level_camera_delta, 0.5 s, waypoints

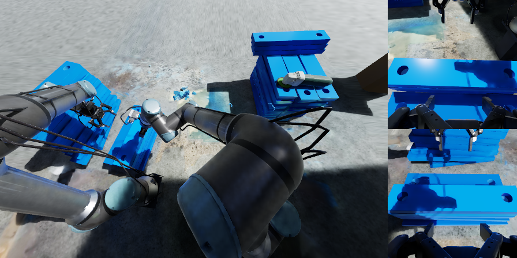R -340 660 314, -48 87 12, 23 0 97, 87. L -568 664 371, 49 86 -12, -23 0 -97, 88. Camera 940, -5 91 41, 100 5 0

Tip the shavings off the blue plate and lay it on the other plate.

R501498500500500500501 L499502500
